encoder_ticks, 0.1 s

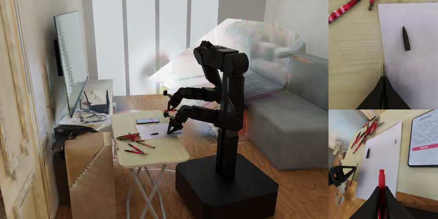R joints 24 2 -2 -124 -43 -1 53, 289 -135 92, 71 49 -50, 9 -77 -64, 9. L joints -2 -1 -17 107 0 8 -68, 380 100 33, 58 -13 -80, -16 -99 4, 2. Camera 988 1685 803, -32 -88 -34, -94 34 0
2315,2071,2020,643,1559,2039,2646,9,2023,2039,1854,3262,2052,2140,1278,2

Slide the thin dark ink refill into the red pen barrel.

2315,2071,2020,643,1559,2039,2646,0,2055,2082,1864,3264,2157,2170,1301,0
